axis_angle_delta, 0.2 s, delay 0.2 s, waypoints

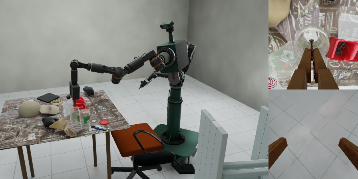R 573 -419 -183, 66 -1 -75, -5 -100 -3, 72. L 416 955 150, 4 6 -100, 78 -63 -1, 2. Base. Head 58 40. Camera -698 2181 846, 44 -83 -34, -88 -47 0

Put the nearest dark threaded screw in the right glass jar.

right position: 0.0 0.0 0.0; rotation: -0.79 0.59 0.16 0.1
left position: 0.3 0.2 -4.6; rotation: -0.72 0.36 0.59 0.7; gripper: 0.0
base: 0.0 0.0 0.0
head: -0.1 0.0
